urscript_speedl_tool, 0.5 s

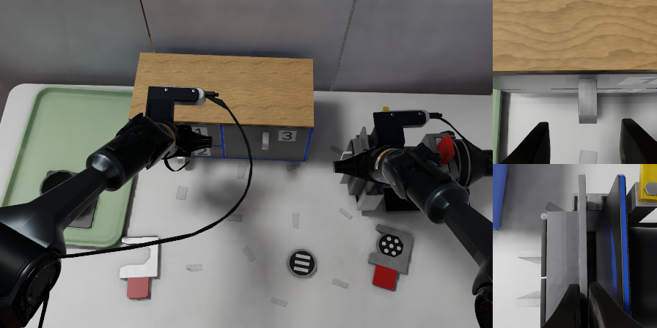R 230 820 412, -2 87 49, 100 0 5, 6. L -140 811 455, 2 87 49, 100 0 -4, 40. Camera 956, 0 90 45, 100 0 0

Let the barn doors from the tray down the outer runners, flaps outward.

speedl(in_tool([0.005, 0.000, -0.004, 0.00, -0.01, 0.00]), a=5) # right
rq_move(226) # right
speedl(in_tool([0.000, 0.000, 0.000, 0.00, 0.00, 0.00]), a=5) # left
rq_move(154) # left
